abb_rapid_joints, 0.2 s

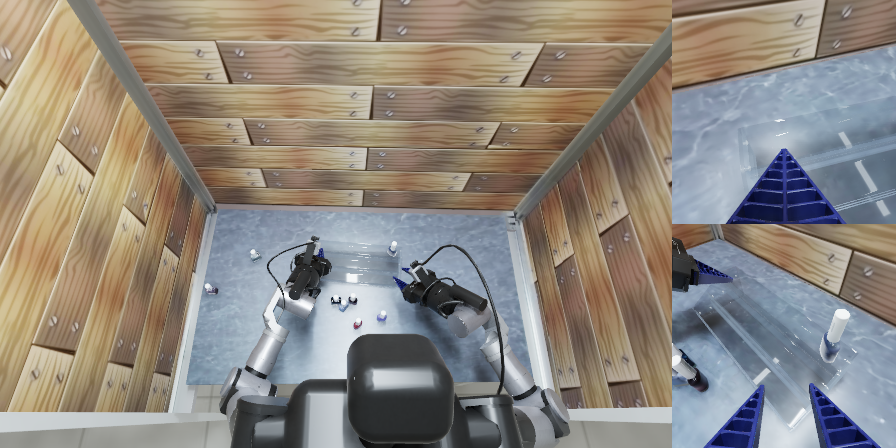R joints -9 -43 15 -114 -57 42 -110, 436 -132 137, 64 59 -50, 68 -73 0, 41. L joints -22 21 -18 -92 13 39 77, 546 126 86, 81 -27 -51, -32 -95 0, 0. Camera 34 55 1302, 45 1 -89, -1 -100 -2
T_ROB_R: MoveAbsJ [-9.1,-42.6,15.4,-114.5,-56.8,41.5,-110.0], vmax, fine, tool0;
T_ROB_R: g_MoveTo 41.3;
T_ROB_L: MoveAbsJ [-21.7,21.5,-18.4,-92.1,12.6,39.0,77.3], vmax, fine, tool0;
T_ROB_L: g_MoveTo 0.0;

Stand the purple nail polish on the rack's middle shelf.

T_ROB_R: MoveAbsJ [-2.4,-38.8,15.4,-122.9,-45.4,44.7,-102.6], vmax, fine, tool0;
T_ROB_R: g_MoveTo 41.6;
T_ROB_L: MoveAbsJ [-21.7,21.6,-18.5,-91.9,12.8,39.4,77.3], vmax, fine, tool0;
